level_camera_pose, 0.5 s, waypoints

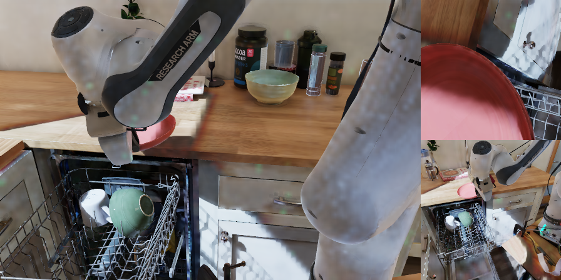R -169 370 682, 10 87 48, 16 46 -87, 5. Camera 459, 0 46 89, 100 0 0
R458593421510587548516546413005

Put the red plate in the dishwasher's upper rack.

R428621394503589546533542416000
